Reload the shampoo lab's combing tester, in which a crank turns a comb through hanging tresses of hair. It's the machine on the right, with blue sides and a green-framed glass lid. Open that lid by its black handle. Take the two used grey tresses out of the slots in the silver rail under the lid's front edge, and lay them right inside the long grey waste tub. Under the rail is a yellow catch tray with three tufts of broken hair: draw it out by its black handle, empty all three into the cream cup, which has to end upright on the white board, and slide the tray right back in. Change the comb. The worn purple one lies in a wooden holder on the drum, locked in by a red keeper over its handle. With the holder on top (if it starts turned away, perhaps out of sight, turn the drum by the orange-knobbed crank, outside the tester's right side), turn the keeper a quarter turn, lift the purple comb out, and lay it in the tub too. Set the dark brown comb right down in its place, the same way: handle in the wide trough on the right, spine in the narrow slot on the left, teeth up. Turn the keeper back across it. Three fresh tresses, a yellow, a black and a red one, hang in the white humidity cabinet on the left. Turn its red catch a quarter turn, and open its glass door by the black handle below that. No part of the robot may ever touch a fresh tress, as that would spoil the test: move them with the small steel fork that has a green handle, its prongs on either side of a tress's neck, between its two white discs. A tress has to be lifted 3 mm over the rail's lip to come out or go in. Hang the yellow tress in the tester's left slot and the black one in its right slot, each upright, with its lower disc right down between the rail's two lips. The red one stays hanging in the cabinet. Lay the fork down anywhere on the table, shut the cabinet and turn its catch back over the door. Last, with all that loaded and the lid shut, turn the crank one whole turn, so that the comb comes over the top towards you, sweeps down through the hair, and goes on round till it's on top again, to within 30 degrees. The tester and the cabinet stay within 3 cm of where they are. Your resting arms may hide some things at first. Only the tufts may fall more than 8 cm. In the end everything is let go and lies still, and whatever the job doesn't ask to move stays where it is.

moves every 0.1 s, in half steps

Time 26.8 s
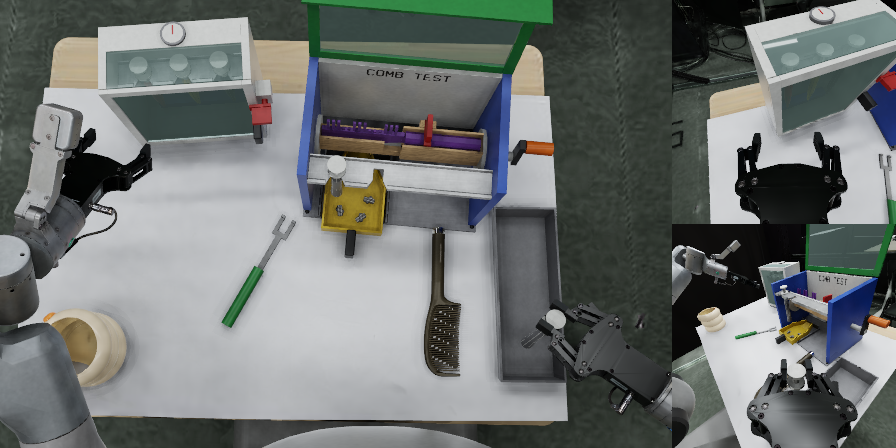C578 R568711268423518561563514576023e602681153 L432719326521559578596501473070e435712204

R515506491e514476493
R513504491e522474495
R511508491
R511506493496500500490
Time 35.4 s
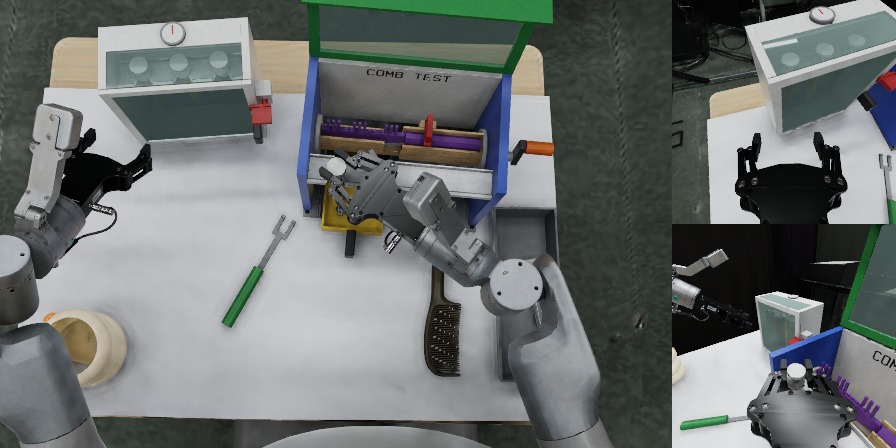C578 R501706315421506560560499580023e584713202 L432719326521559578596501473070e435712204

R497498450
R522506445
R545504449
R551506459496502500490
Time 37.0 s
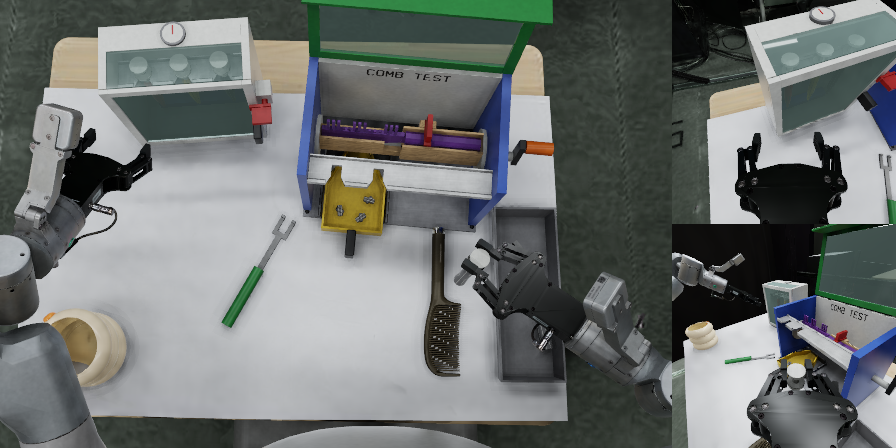C578 R544705286420509559560505580023e604694168 L432719326521559578596501473070e435712204

R568512470492502497490
R568516468490504497490
R560516470490504497490
R539512481494502498490
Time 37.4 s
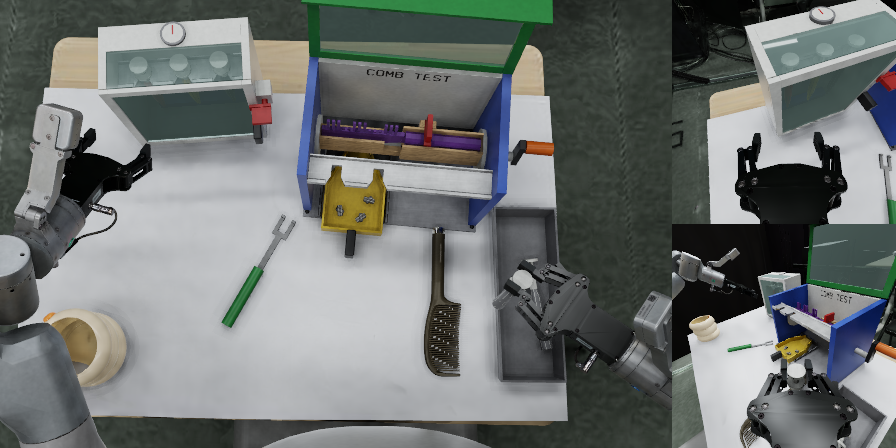C578 R558708280422514561562510578023e606687161 L432719326521559578596501473070e435712204

R531510482494502498490
R529510480494502500490
R529512482494502500490
R525510486494502498490
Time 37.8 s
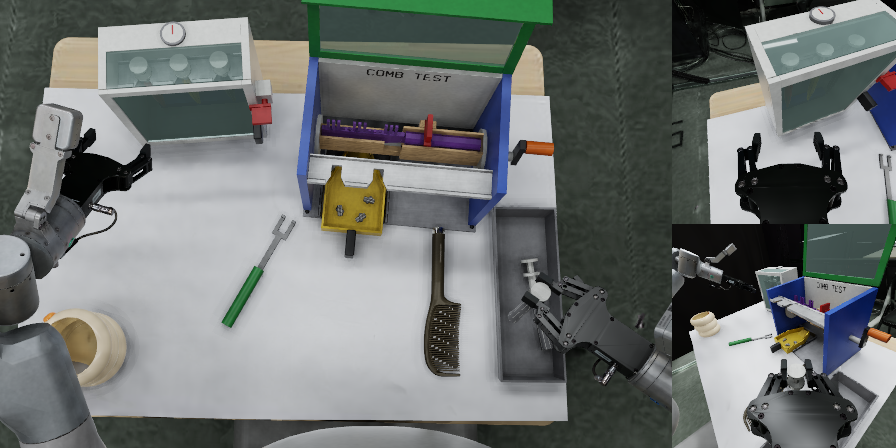C578 R563710277422516561563512577023e606684159 L432719326521559578596501473070e435712204

R519506489
R515504491496502500490
R512504493
R511504491
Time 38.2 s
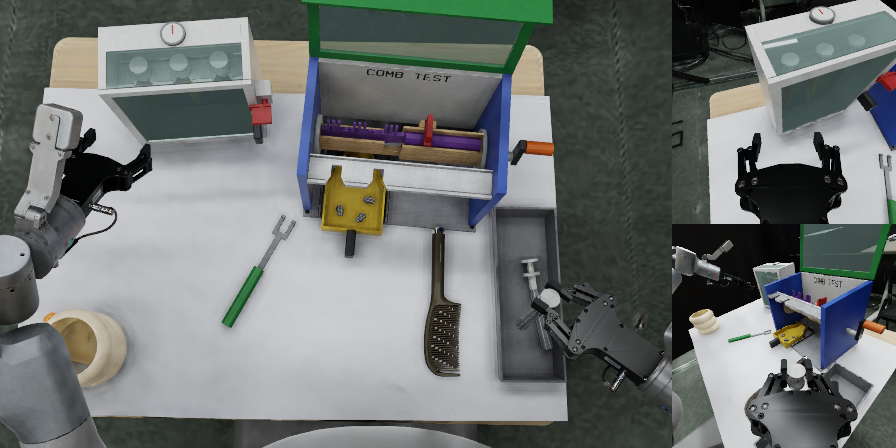C578 R566711275423519561564514576023e606682157 L432719326521559578596501473070e435712204

R511504493
R512504493498502500490
R510502495
R506500496
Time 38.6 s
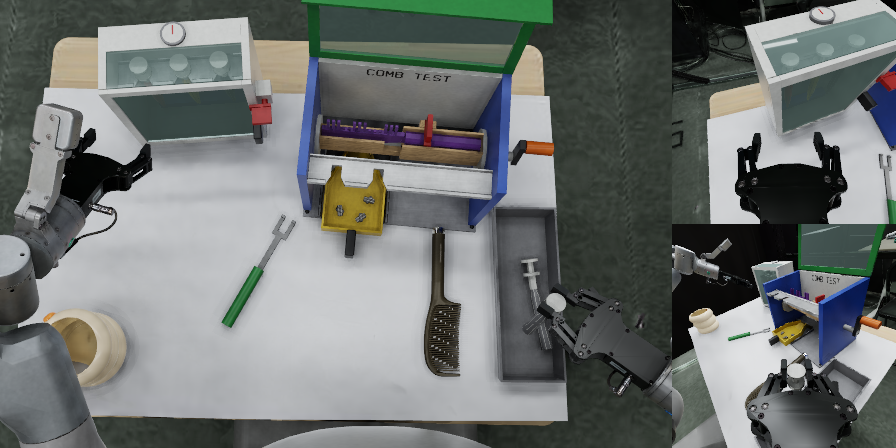C578 R568712274424519562565514575023e606682156 L432719326521559578596501473070e435712204

hold
hold
hold
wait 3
R501524516486510497490
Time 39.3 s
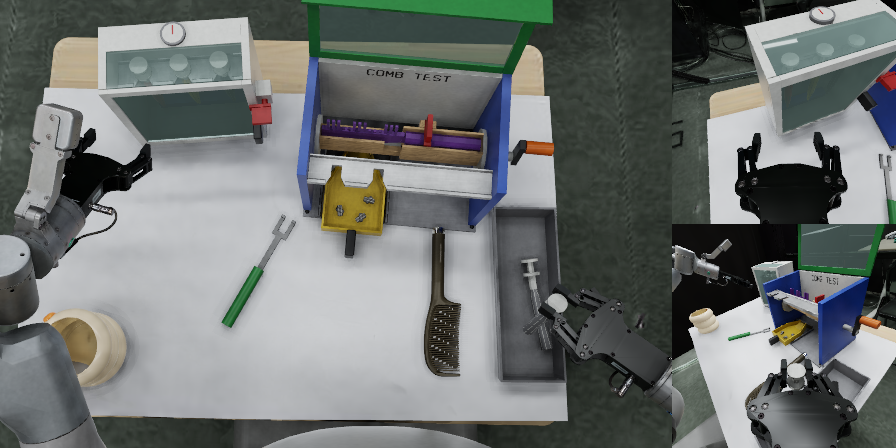C578 R569713274425521563566516573023e606682156 L432719326521559578596501473070e435712204

R500550532476520494490
R495552540476522492490
R495550544479524491490
R494524528490514495490
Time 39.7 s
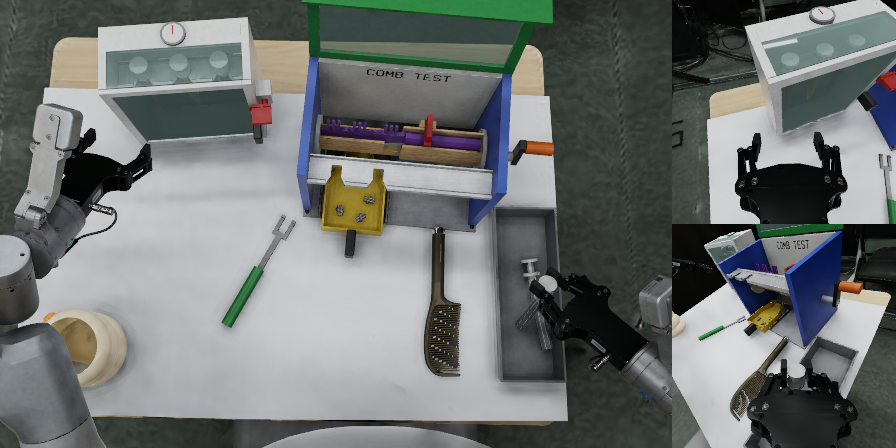C578 R570724282438536569578523558023e605685158 L432719326521559578596501473070e435712204

R492520534494514496490
R499538550489524489490
R494530538492516493490
R492526538494514496490
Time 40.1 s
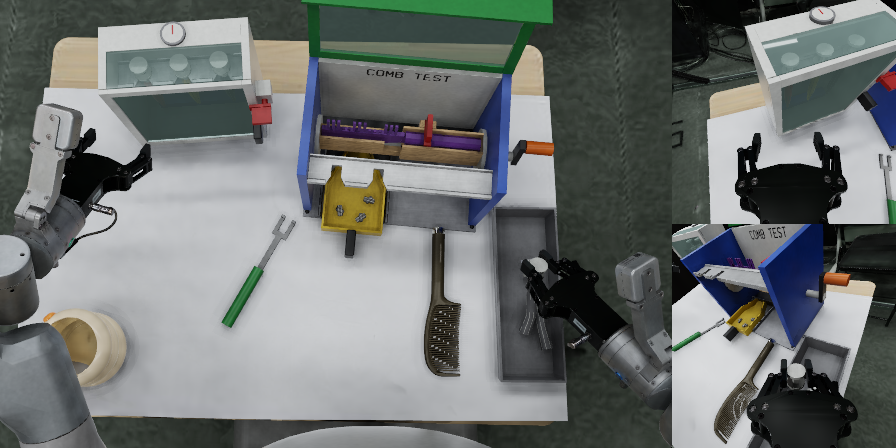C578 R569729288448543574585522548023e602689161 L432719326521559578596501473070e435712204

R499540542491518491490
R495532540492514493490
R496524532494510496514
R496520526496508496511e479526521
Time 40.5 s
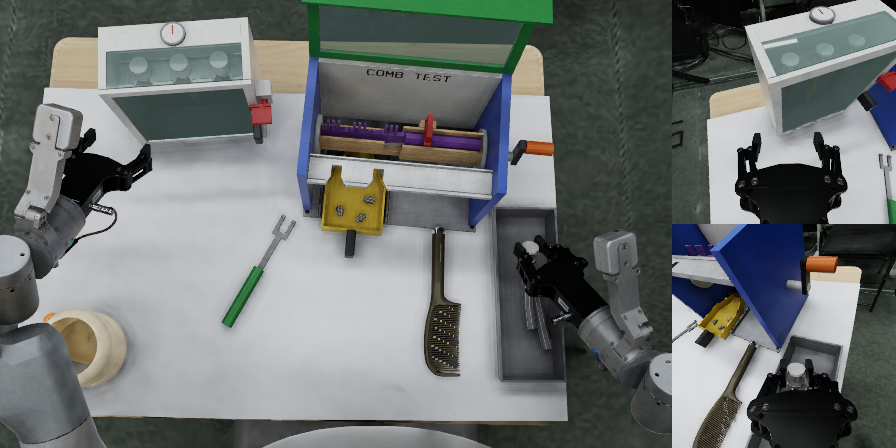C578 R570738296460552576591519536029e599696167 L432719326521559578596501473070e435712204

R497518520496506496507e481522517
R497514518496506498500
R497512514
R497508512498502498500
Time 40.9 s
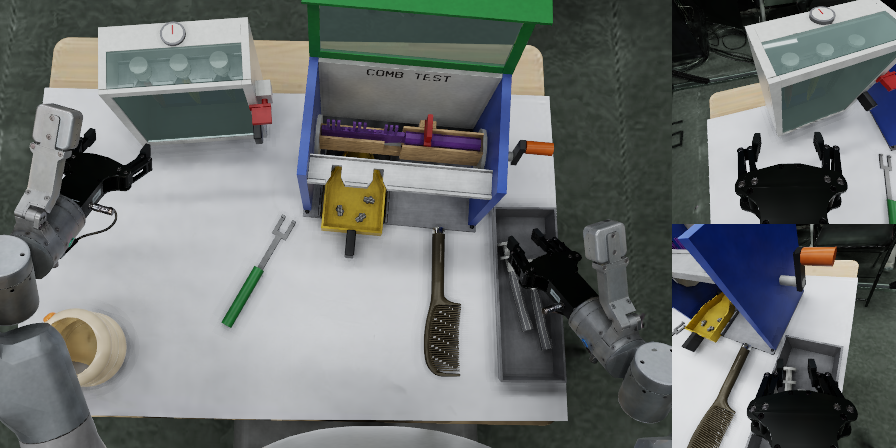C578 R570742298463555575593519532033e596699169 L432719326521559578596501473070e435712204

R499508510
R497506510500502498500
R499508510498504498500
R497508510
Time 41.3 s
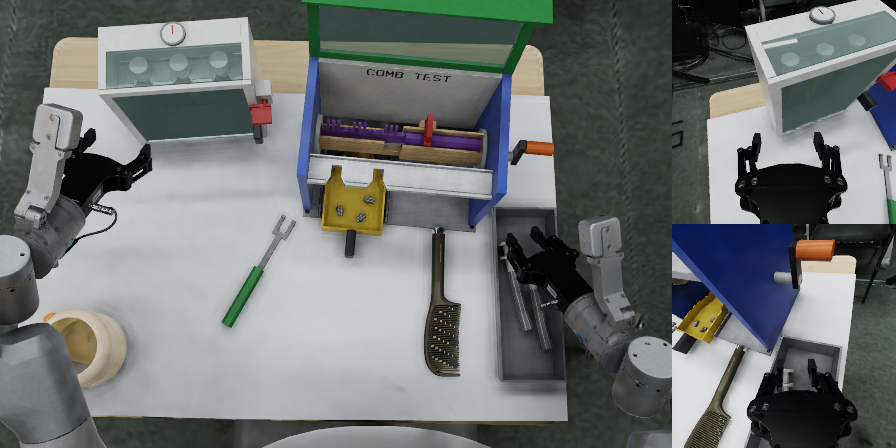C578 R570744300465556575594518530033e596700171 L432719326521559578596501473070e435712204

R497502508
R500500504
R500498504
R500498504
R498498504
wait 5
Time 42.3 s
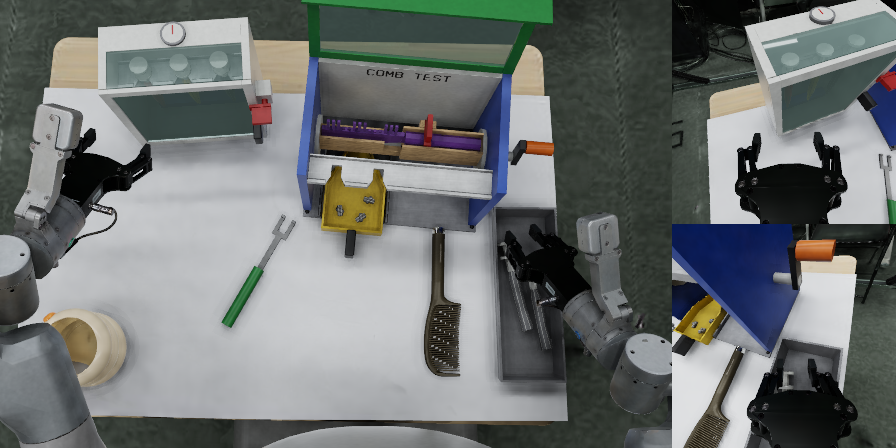C578 R570744300466556575594518530033e596700171 L432719326521559578596501473070e434712204

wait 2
R494478494500496498500 L486500473500510502493
R489458485500492498500 L473502446498520504493
R489448481502490498500 L458506433495520508495
R495468486500492498500 L473506456498512506500
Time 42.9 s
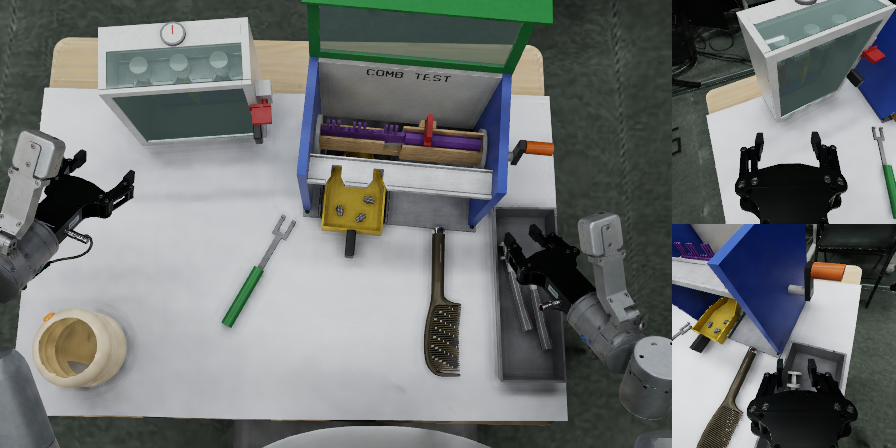C578 R567736298462556574592517534033e598699171 L427719317529560574592503461063e427708196

R483492489500486496505 L475506454498514506491
R467504488500480496505 L478502440495520508492
R459506485502476496500 L464506432495520510495
R472504492502484496500 L479504455498514506500e455460455
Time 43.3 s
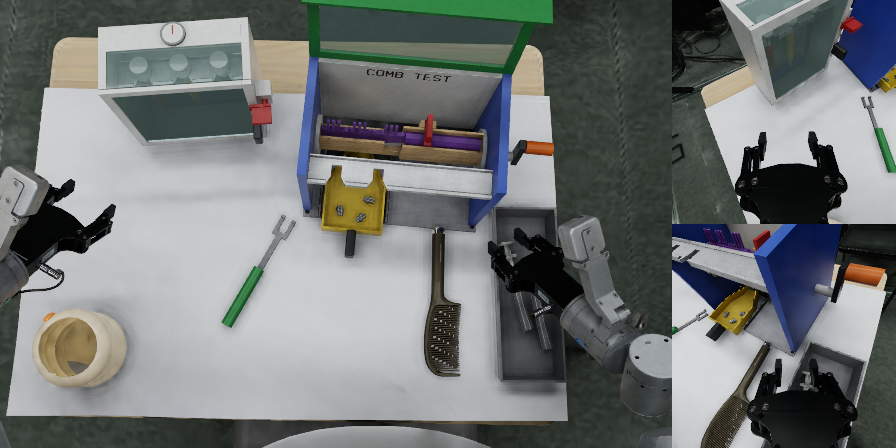C578 R561736296455556569588514546037e603697172 L423719306537562569586506449056e421703188

R474504492500484496505 L479508453493512508492e453452453
R463504490500478496505 L478510434493518512492
R459504489500476494500 L475506428493520512493
R472502494500484496500 L483506453495512508500e467452460
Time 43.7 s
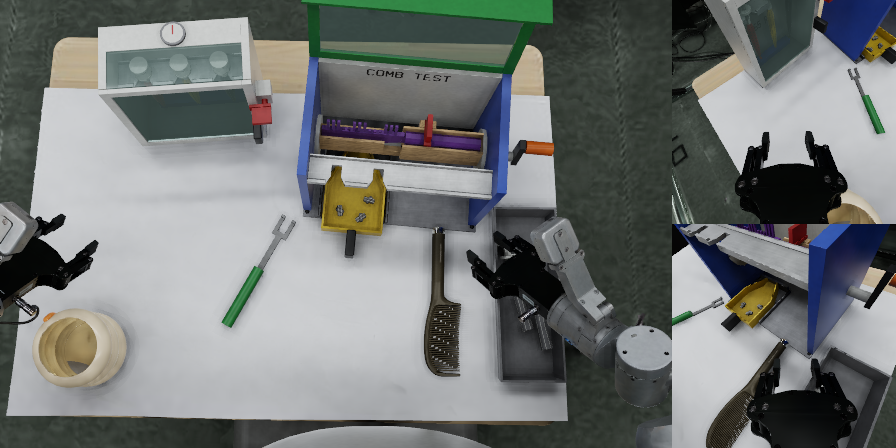C578 R554737294447558562581511558041e608697176 L420720295541566563579510439047e414695179

R472500496500484496505 L483508455495512510493e465444458
R462502494500480494505 L480514433491518513494
R456500493502476494500 L479512426491520513500
R470500494500484496500 L485508453493512508500e480450467
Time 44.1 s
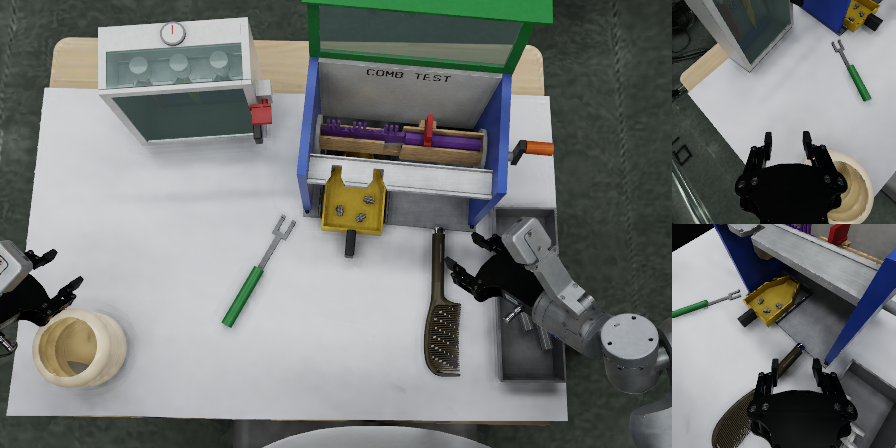C578 R547737293441559556573509568046e611697181 L417721284542572556570513430041e410686172

R472498498500484496506 L483512455493510508500e476442466
R462498498500478494506 L474520436491516513500
R458498499500476494500 L473522428489518513500
R472498500502484496500e502508528 L481514455493510508500e487450477
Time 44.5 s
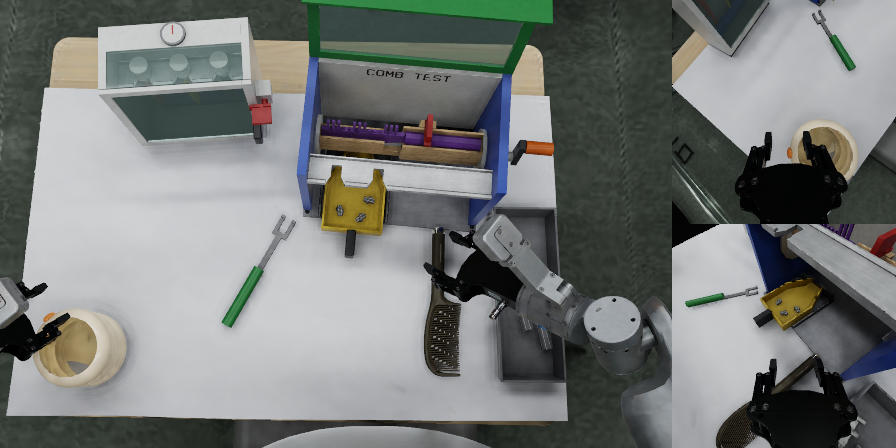C578 R539737292436561547562506578051e614698190 L412724272542577548561515422041e407676165

R462498501502480494505e501510544 L491506481e481452485
R438498502501468492505 L497506492
R433496510501462490505 L498504496
R437496514503464490500 Le484466499
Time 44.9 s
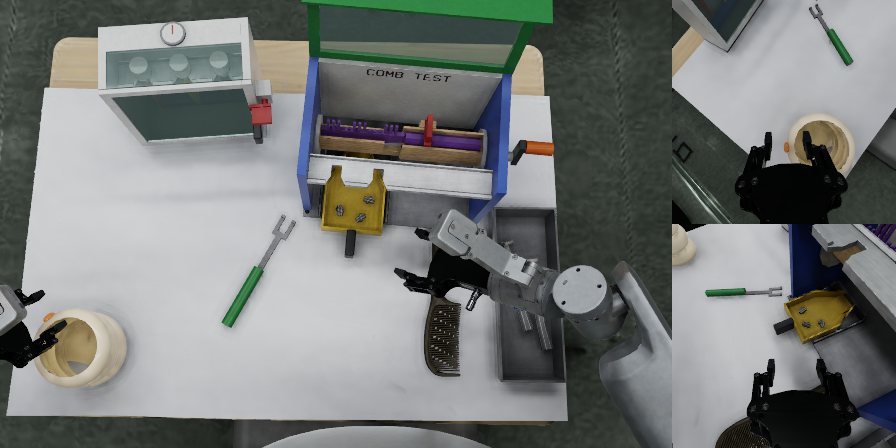C578 R529738292431564533546504589056e614699202 L412724270542578546560514422041e406671163

R441498518503464490500 Le480458499
R441500520503462492500 L498504494
R442502524505464492500
R444506522505466492500
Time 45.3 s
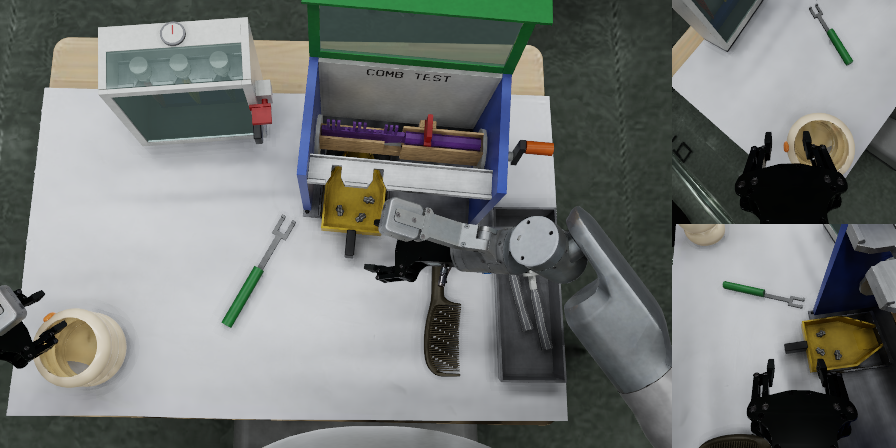C578 R515740295429569513518500598057e611700223 L412724270542578546561514422041e403665163

R465502516502478494500 Le488474501
R477510511500490498500 Le486470501
R480524505500494498500 L498504496
R480526501
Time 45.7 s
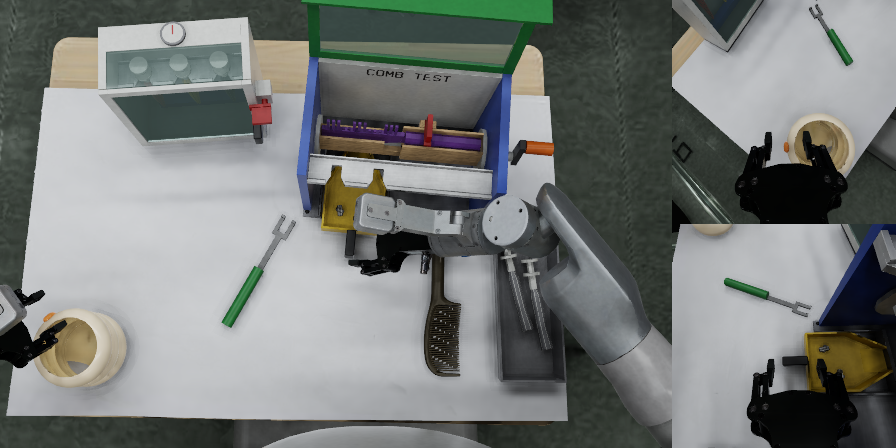C578 R510743297430571508510498600057e606700230 L412724270542578546561514422041e402662163

R486516501500496500500
R490514501
R494514502
R494512500
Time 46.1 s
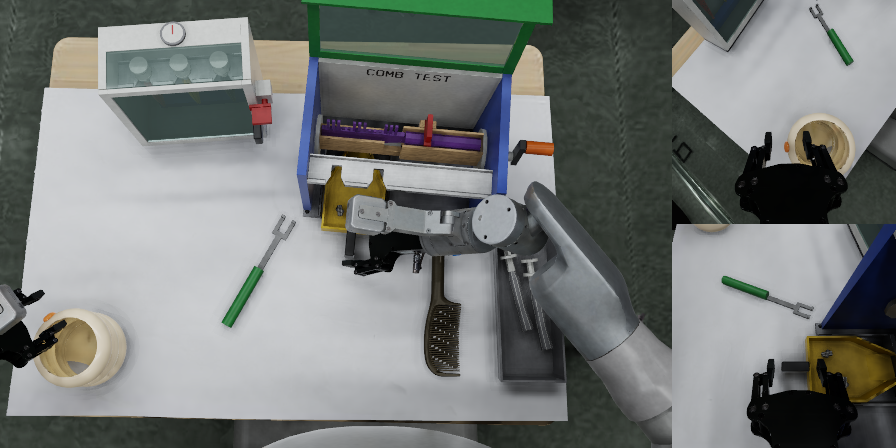C578 R508746298430571507508498600057e604700231 L412724271542578546561514422041e402662163

R494512500
R494512498
R494512498
R494512498
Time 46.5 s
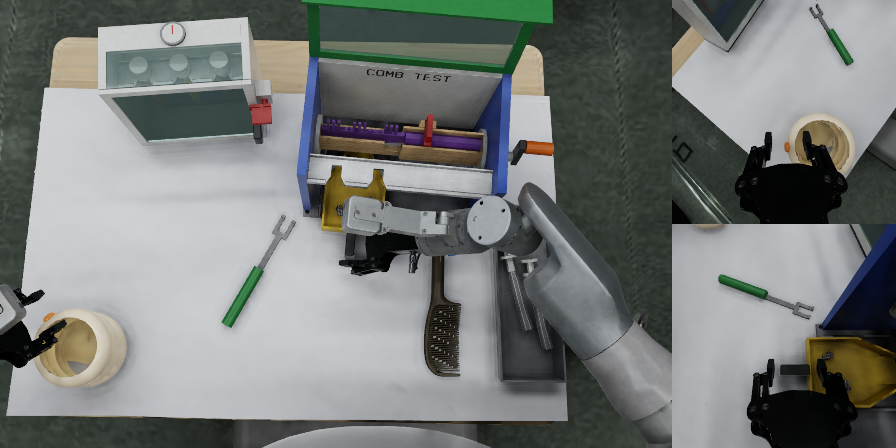C578 R507748298430571507508498600057e603701231 L411724271542578546561514422041e402662163

R496508498
R500506498498500500492
R500504498500500500492
R500502496500500500484
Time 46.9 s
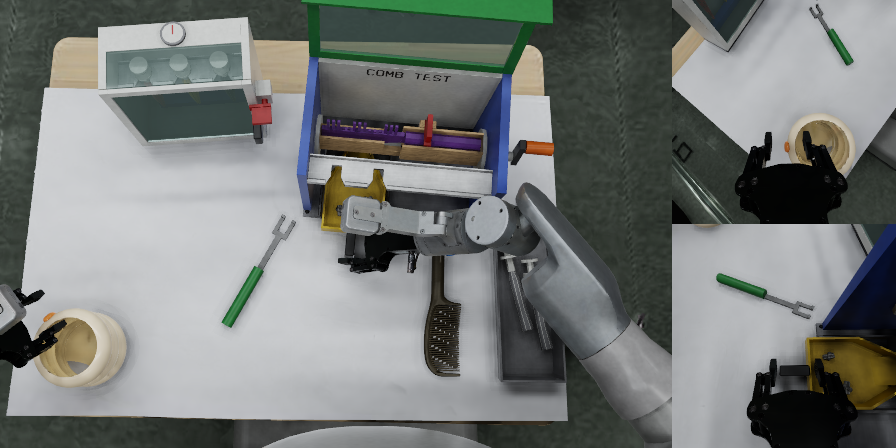C578 R507749298430571507508498600048e603701231 L411724271542578546561514422041e402662163

R500500496500500500484
R500500496498500500484
R500502498498500500484
R500502498500500500492
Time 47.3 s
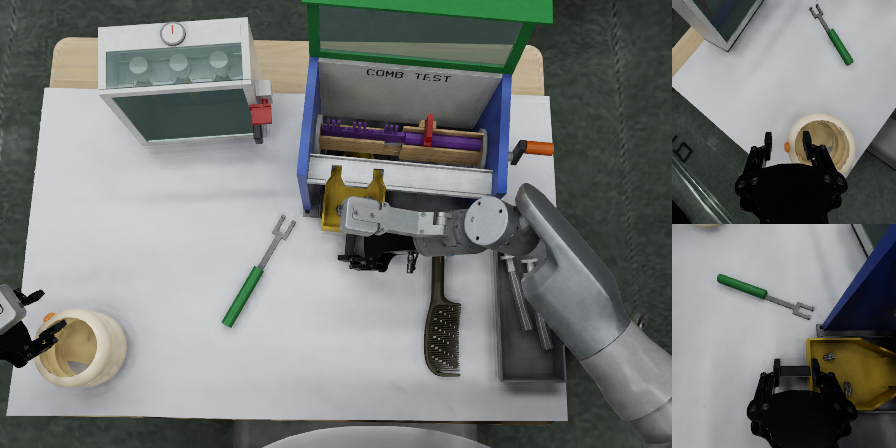C578 R506748298430571507508498600041e603701231 L411724271542578546561514422041e402662163

R502502498500500500492
R502502496498500500492
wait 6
L506504500500514500500
L512506501500528500500
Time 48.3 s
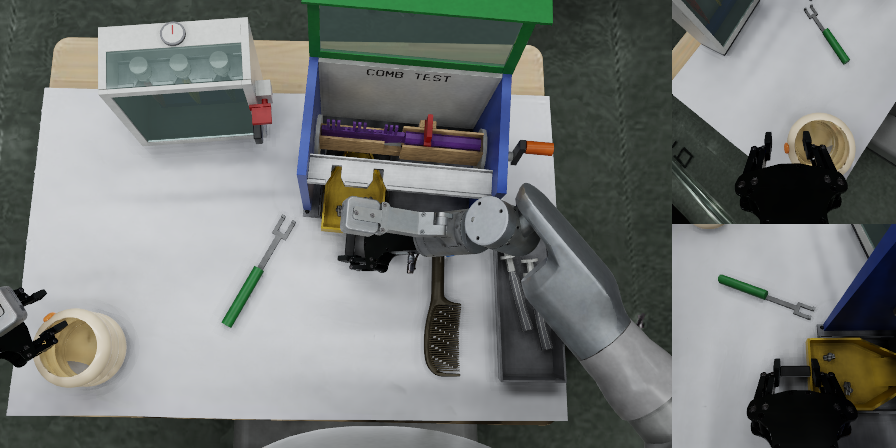C578 R506748298429570507508498600041e603701231 L412725271545578544555514418041e400661165

L514508503498532502500
L514508503500530502500
L514512503500530500500
L512516501498532500500e467472548
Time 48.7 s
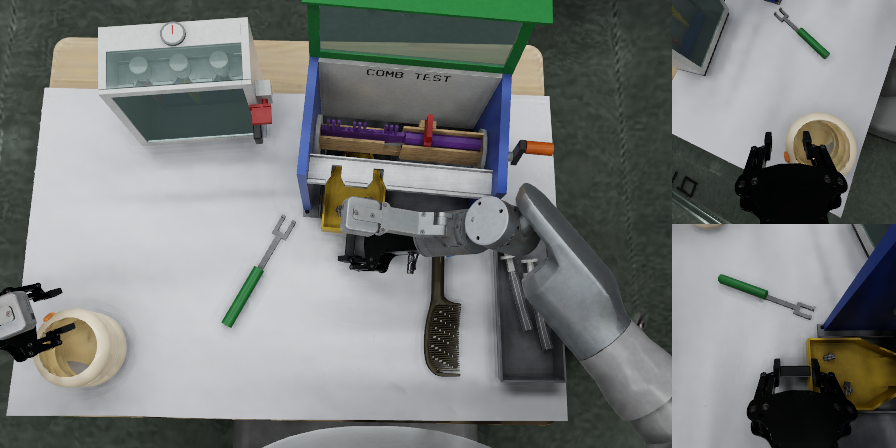C578 R506748298429571507508498600041e603701231 L415726271554578532534515407041e395659173

L508522503498522500500e473472540
L504530498498510502500
L504528496498506500500
L502516496
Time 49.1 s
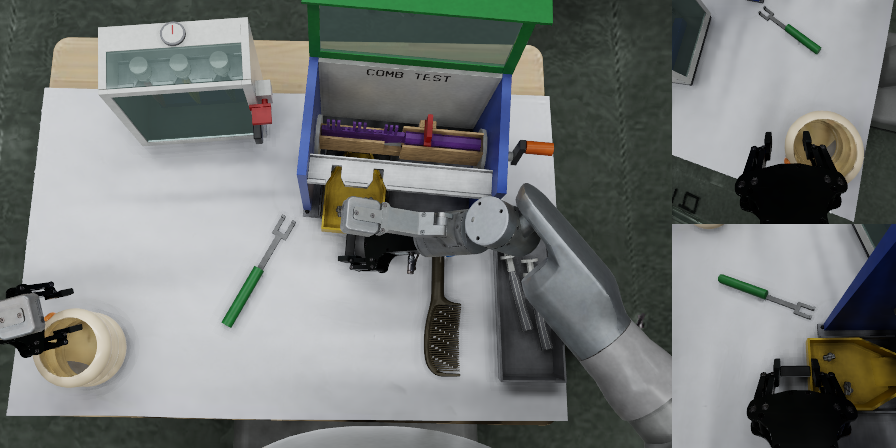C578 R506748298429571507508499600041e603701231 L416731271556578527526514405041e391656178

L500512498
L500512500
L500514500
L500514500
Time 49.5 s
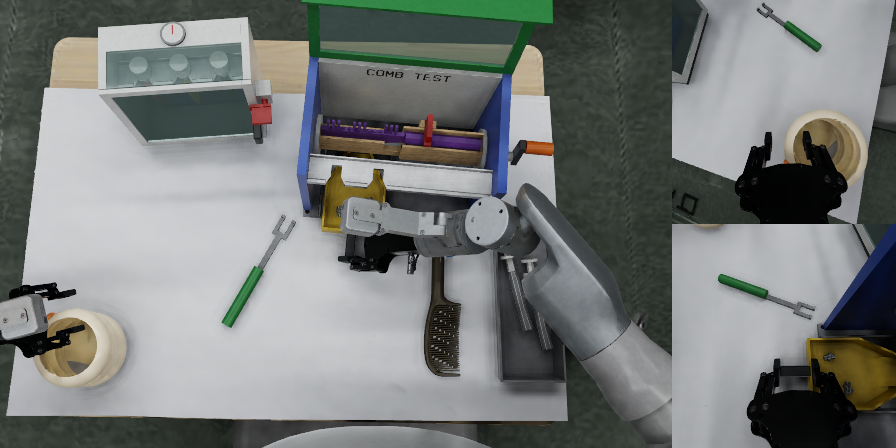C578 R506748297429571507508499600041e603701231 L416733271556578527526514405041e391656179

L500514498
L500514498
L500510500
L500504500500500500495
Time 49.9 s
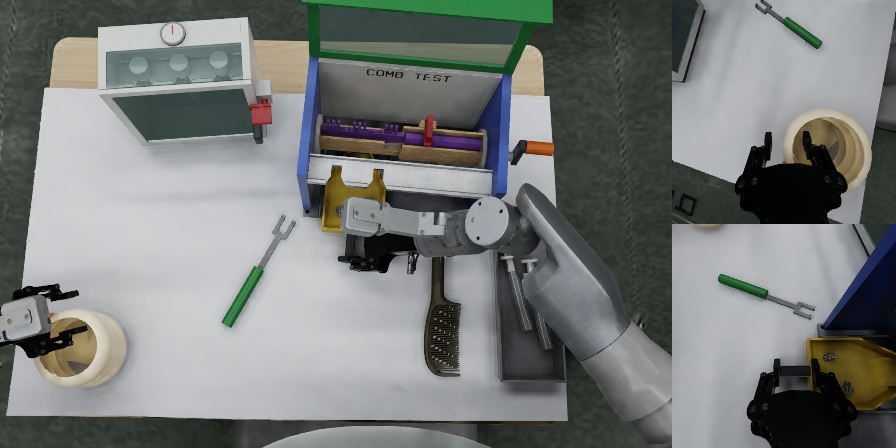C578 R506748297429571507508499600041e603701231 L416735271556578527526514405040e390656180

L500500500500500500495
L500500498500500500490
L500500498500500500490
L500500500500500500490
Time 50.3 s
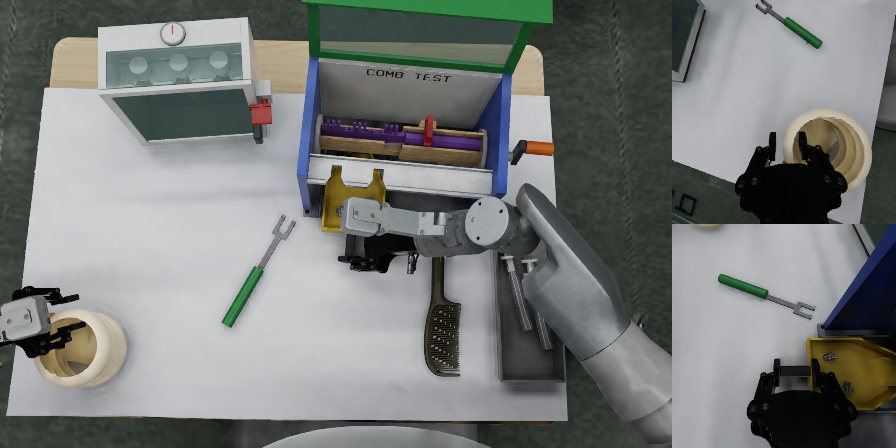C578 R506748297429571507508499600041e603701231 L416735271556578527527514405029e390656180

L500502500500500500490
L500502498500500500490
L502500498500500500490
L502500500500500500490
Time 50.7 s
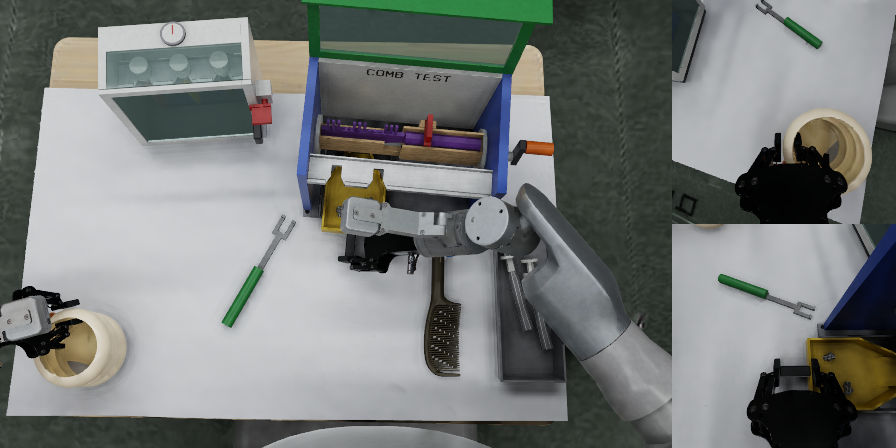C578 R506748297429571507508499600041e603701231 L416735271556578527527514405015e390656180

L500500500500500502492
L500500500500500502494
L500500498500500500495
L500500498500500500495
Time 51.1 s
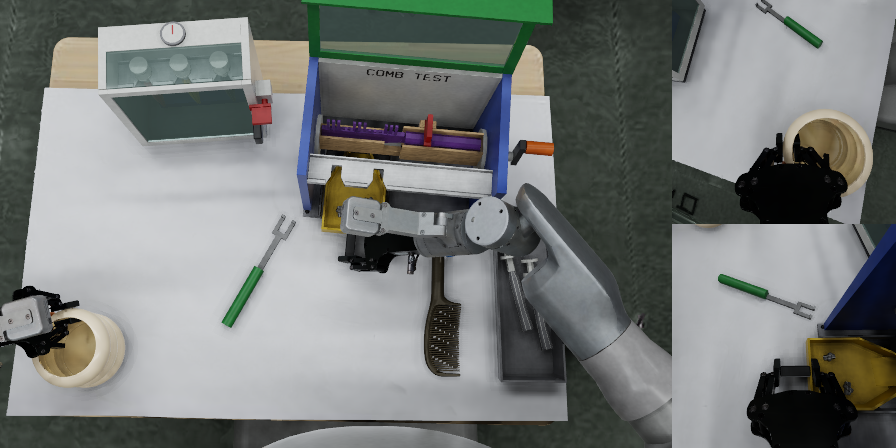C578 R506748297429571507508499600041e603701231 L416735271556578527526514405013e390656180

L500500498500500500505
hold
hold
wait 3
L510480501
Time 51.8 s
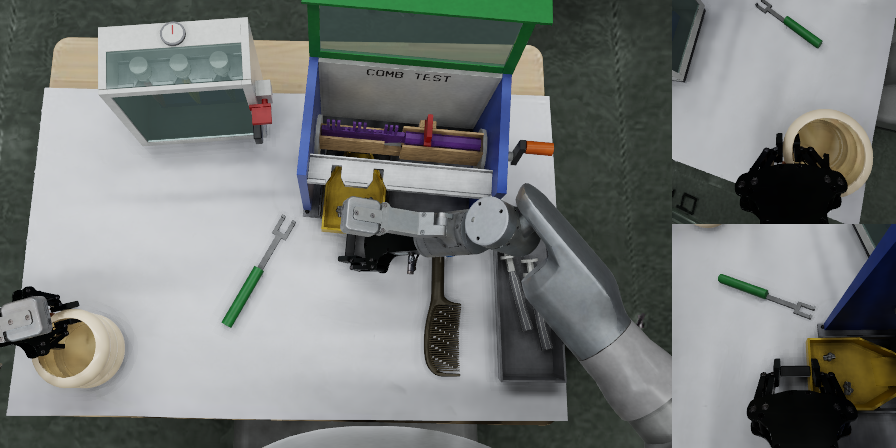C578 R506748297429571507508499600041e603701231 L417735271556578527526514405013e391656179

L518458501
L544468503
L564490504
L560500502
